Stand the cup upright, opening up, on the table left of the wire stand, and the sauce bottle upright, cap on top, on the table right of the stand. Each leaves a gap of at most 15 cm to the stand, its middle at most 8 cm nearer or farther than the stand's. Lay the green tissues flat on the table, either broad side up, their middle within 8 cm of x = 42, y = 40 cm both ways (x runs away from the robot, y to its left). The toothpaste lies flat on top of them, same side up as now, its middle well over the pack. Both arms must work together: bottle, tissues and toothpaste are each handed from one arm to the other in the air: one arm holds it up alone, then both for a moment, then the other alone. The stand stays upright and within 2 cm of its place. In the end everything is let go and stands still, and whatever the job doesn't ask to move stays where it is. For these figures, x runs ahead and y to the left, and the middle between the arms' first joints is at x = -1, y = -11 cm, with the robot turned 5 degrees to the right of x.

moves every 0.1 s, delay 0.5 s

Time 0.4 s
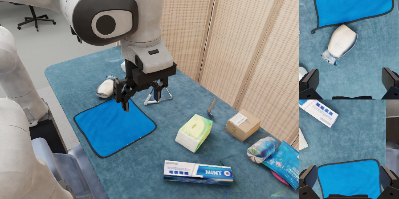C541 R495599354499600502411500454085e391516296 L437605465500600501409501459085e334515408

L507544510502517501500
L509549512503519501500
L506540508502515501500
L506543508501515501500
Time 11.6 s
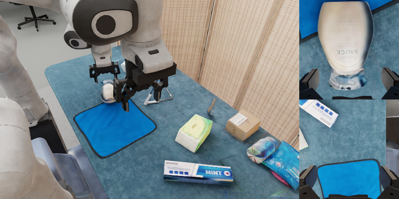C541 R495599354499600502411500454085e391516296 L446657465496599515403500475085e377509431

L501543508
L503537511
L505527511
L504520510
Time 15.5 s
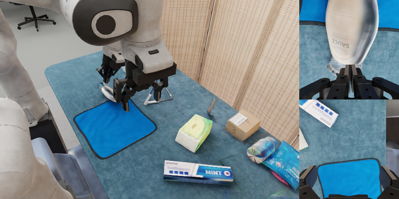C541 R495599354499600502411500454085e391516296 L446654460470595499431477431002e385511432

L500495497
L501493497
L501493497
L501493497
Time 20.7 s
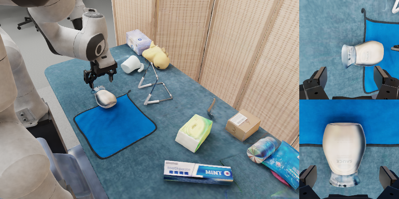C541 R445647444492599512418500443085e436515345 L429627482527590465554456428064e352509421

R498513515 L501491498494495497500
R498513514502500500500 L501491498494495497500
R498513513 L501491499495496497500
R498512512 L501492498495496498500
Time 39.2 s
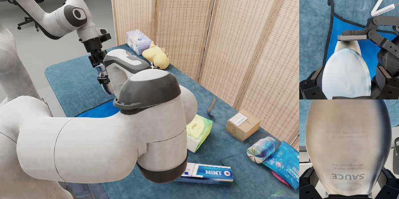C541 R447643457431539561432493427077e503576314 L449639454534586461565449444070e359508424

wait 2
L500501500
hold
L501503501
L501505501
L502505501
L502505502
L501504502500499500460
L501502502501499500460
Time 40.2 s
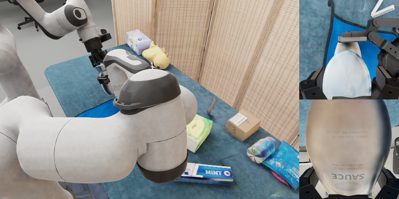C541 R447643457431539561432492427077e503576314 L449639455534586461565448444070e359508424

L501501502501500500460
L501501502501500499460
L501501501501500499460
L500500500501500500460
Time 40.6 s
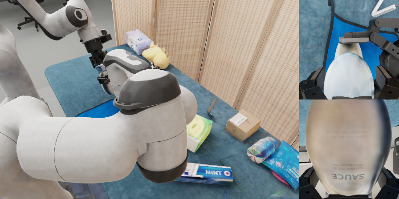C541 R447643457431539561432492427077e503576314 L449640455534585460565448444068e361508425

L500500500501500500460
L500500500501500500460
R498499499
R498499499
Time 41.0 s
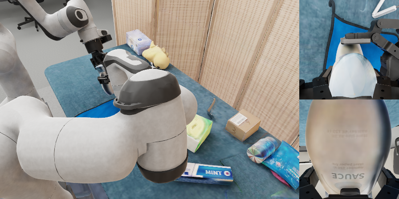C541 R448643457431539561432493427077e503576314 L450641455534585460565448444043e361508425

R498499499
R498499499
R498499499
R498499499
R498499499
R498499499
R498499499
R498499499
R498499499
R498499499
R498499499500499500514
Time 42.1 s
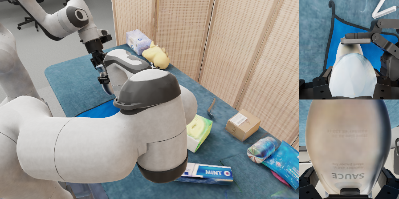C541 R448643457431539561431493428077e503576314 L450641455534585461565448444043e361508425

R498499499500499500508
R498499499500499500508
hold
R508502497 L500498500
R512502494 L501497500
R521496487 L501497500
R529490481 L501497500
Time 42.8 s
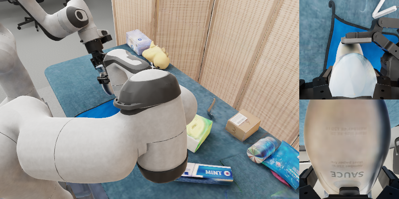C541 R447642457430538561432493427084e503576314 L450641455534586461565449443043e361508425

R538488473500499496500 L501497500
R543488467500498493500 L501497500
R537494470499497491500 L501497500
R537499468499494487500 L501497500
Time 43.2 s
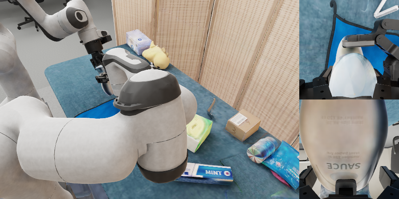C541 R446641457430538560433493426085e503576313 L449642455534586462565449443043e361508425

R536504467500491483500 L501497500
R534506471500491483500 L501497500
R539508469500489481500 L500498499
R544509468500488479500
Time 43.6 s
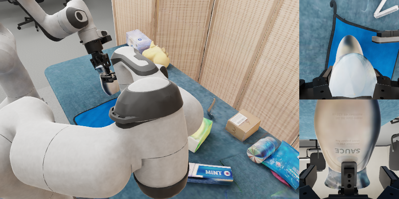C541 R454636451429536560434494425085e502574305 L449642455534586462565449443043e361508425

R542509471500488480500
R545509470500488480500
R546509468500486480500
R544509471500487481500
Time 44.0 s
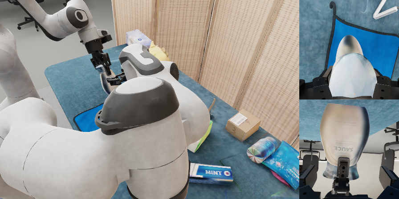C541 R462633443428542556440502420085e500568297 L450641455534586462565449443043e361508425

R546508470500487481500 L500500499
R547507468500486481500 L501500498
R544507470499486483500 L501500498
R546506469499485482500 L504499491502501500490
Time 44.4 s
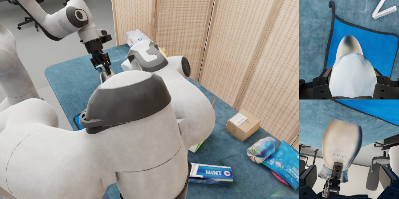C541 R471633434428550548451512414085e497563293 L450641455535585461565448444043e361508425

R548506468499484482500 L507498484503503501490
R545506470499486483500 L508498481504503501490
R547505469499485483500 L512498472506505502490
R549505466499484483500 L515498466508506502490
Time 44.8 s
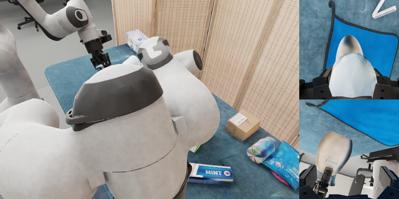C541 R480634426430559540465521409085e495559291 L450641455535585461565448444043e361508425

R546505469499485485500 L515499467509506502490
R548504468499484485500 L516499464511506502490
R549504467499483485500 L517499463512507502490
R546504469499484485500 L516499466511507502490
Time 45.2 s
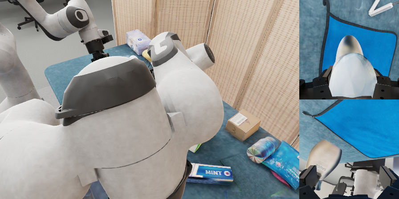C541 R490634418432566531482526405085e493556290 L452640452533586461564449442043e361508424

R547503468498484486500 L518499466512508502490
R548503467498483486500 L522498467513509503490
R546503469497485487500 L523498472512508502490
R545504471497485487500 L530498471512509502490
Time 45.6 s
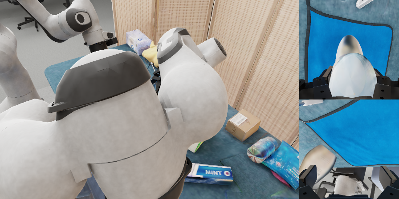C541 R499634409435573522501529404085e492554290 L457638441529588463561453436043e360508421

R544504472497485488500 L534500472513510503490
R541504475497486489500 L534503475512509503490
R540503477497487489500 L541506476511510503490
R539503478496488490500 L546508478511511503490
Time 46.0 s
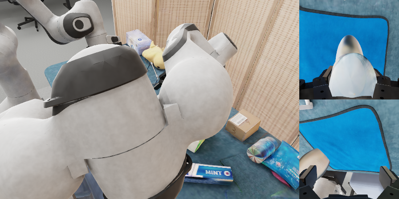C541 R508633401439578513519530407085e492552291 L461637429524592469557461428043e360508419

R536502481496489490500 L545509482510511503490
R535502481496489491500 L550510486510511504490
R535501481496489491500 L554511490509511504490
R534501482496490491500 L551511493508511504490
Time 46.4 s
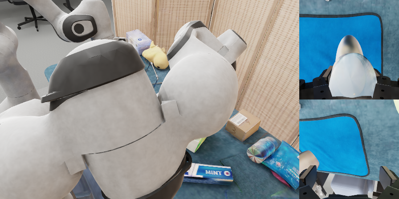C541 R516634393443582506534530411085e491551291 L468635420519595477551470419043e363508417

R534501483495491491500 L553512496507511505490
R534500482495491491500 L555513498507511506490
R532500484495492492500 L551512499506511506490
R532499484495491492500 L554513502506510505490
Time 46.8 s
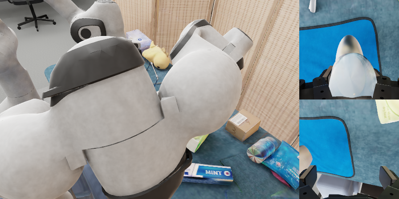C541 R522634388446584500545529415085e491550292 L478634415513598485543481412043e373509419

R532499483496491492500 L555515505505509505490
R531499484496492492500 L551515506505508504490
R530498484496492492500 L553516509504507503490
R530498484495492492500 L554517510503506503490
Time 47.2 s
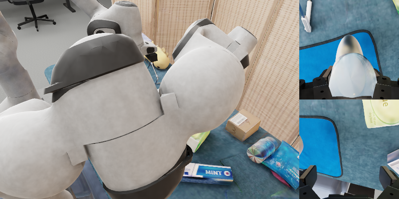C541 R527634384449586495553527419085e491550293 L491635415508599493535490407043e386511424

R529498486495493493500 L550517509503505502490
R529498486495493493500 L551519510502504501490
R529497486495493493500 L551520510502504501490
R528497487495494493500 L545519508502504501490
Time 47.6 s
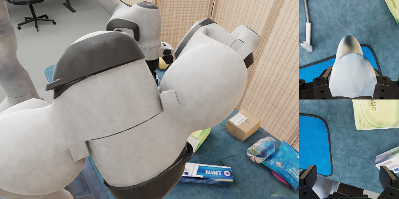C541 R531634381451587492559526424085e491550294 L503636417503600497528496404043e398516428

R528497486495494493500 L540523506502504501490
R527496486495494493500 L534525504502504500490
R527496487495494493500 L529526502502504500490
R525496489496496493500 L522523500502505500490e524523505
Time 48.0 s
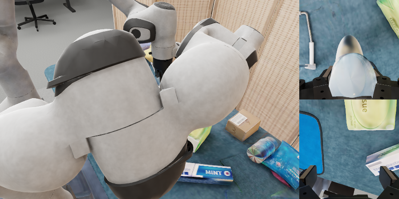C541 R534634378453588488565525428085e492550295 L515638421501600498527497404043e408522432

R524496490496496493500 L517522499502505500490e520519504
R523496490496496493500 L513521497502505500490
R523496489495496493500 L510520496502504500490
R523496489495496494500 L509520495502504500490
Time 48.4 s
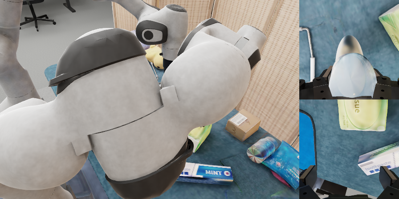C541 R537635376455588485569524431085e492550296 L524641425501600497528497404043e415528434

R523495490495497494500 L509519495502504500490
R523495490495497494500 L509518495502503499490
R523495490495496493500 L509519495502503499490
R522495491496497493500 L509516495502503499490
